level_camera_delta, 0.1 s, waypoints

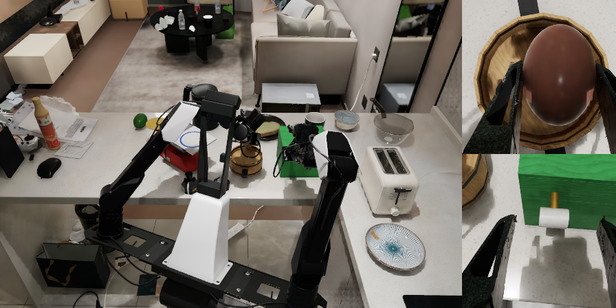R 220 827 1018, -1 59 81, 100 -2 3, 52. L 63 867 1143, 19 71 68, 96 1 -27, 43. Camera 1003, -1 63 77, 100 1 0

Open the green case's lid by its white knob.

R501499499500501502501 L509504496501501500494
